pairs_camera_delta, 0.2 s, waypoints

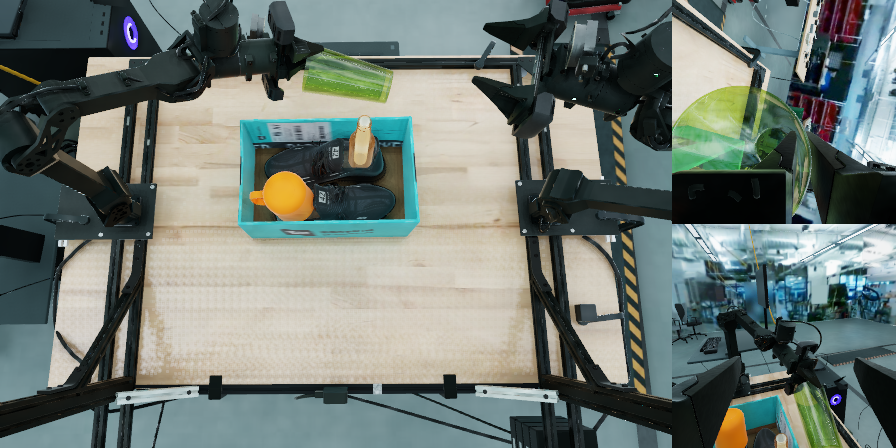R 196 -220 585, -96 -27 0, 26 -93 27, 79. L -34 -307 799, 92 -22 33, 22 -41 -89, 7. Camera 981, 0 -22 -98

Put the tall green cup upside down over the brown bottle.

R: position x=-8 y=-10 z=+2 rotation rx=-6.0 ry=+1.8 rz=+1.0 grip=+1 | L: position x=+2 y=+8 z=-10 rotation rx=-6.0 ry=+7.2 rz=-4.3 grip=-7
